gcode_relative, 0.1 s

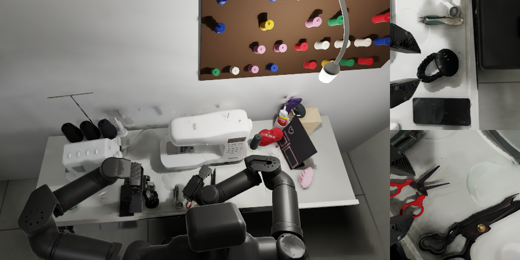R 261 40 34, 0 1 -100, -58 -81 0, 62. L 293 264 148, 0 0 -100, 1 100 0, 42. Camera 20 45 1293, 45 -2 -89, -5 -100 -1

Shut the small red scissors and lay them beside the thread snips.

T1 G91 G1 X-0.7 Y-0.2 Z-1.9 A0.0 B0.0 C0.0 S21.2
T2 G91 G1 X0.0 Y0.0 Z0.0 A0.0 B0.0 C0.0 S42.8
